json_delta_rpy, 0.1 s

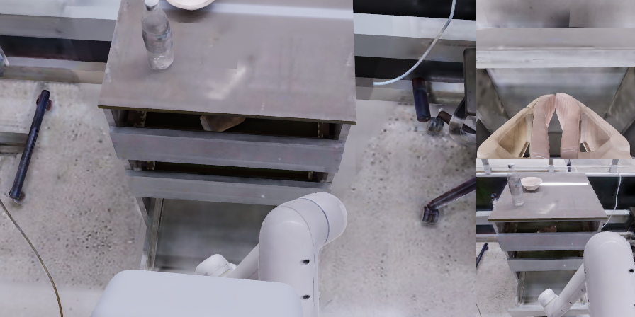R 441 15 -476, 35 1 -94, -2 100 0, 0. Camera -53 -69 1121, 48 4 -88, 9 -100 0

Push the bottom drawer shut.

{"arm": {"position": {"x": -3.5, "y": -0.3, "z": -8.2}, "rotation": {"roll": 0.0, "pitch": -0.4, "yaw": 0.0}}}
